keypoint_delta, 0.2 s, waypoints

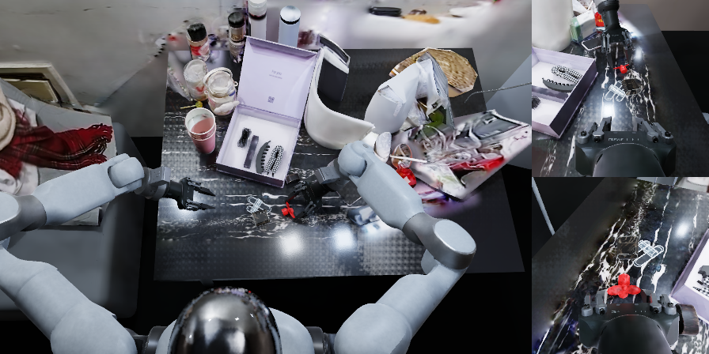R 103 1359 427, -57 79 -24, -39 -1 92, 58. L -137 1281 428, 71 70 1, 0 1 -100, 37. Camera 1371, 2 93 37, 100 -2 0

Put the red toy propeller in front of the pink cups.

R499491499483500537515501462 L500500500
